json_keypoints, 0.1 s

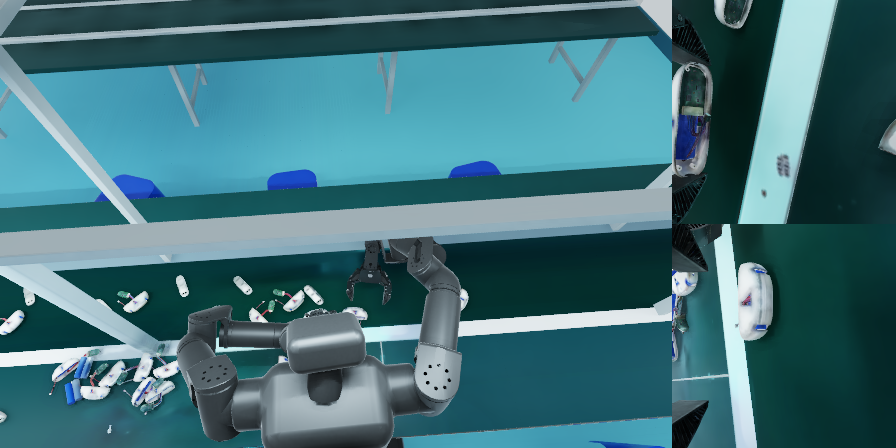R 353 -152 84, -57 11 -81, -19 -98 0, 108. L 337 41 38, 45 11 -89, -22 97 0, 96. Camera -124 -33 1388, 54 -2 -84, -6 -100 -2
{"right": {"points": [421.8, -165.1, 181.9, 365.2, -89.2, 84.2, 340.7, -214.9, 84.7]}, "left": {"points": [283.1, 28.6, 144.3, 324.0, 98.1, 38.1, 349.9, -15.3, 37.5]}}

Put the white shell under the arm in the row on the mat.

{"right": {"points": [425.7, -127.2, 160.3, 368.7, -51.6, 62.7, 344.6, -177.3, 63.3]}, "left": {"points": [284.1, 50.9, 182.1, 314.0, 111.6, 70.9, 334.7, 12.7, 68.4]}}
